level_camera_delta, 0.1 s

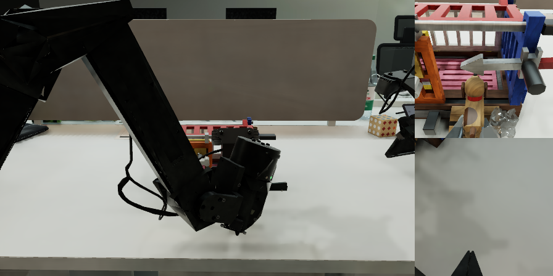R 300 203 525, -37 77 52, 82 1 57, 0. L 49 280 594, 1 23 97, 100 0 -1, 16. Camera 343, 0 32 95, 100 0 0

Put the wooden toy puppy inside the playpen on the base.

R500500500500500500500 L501500501500501500484
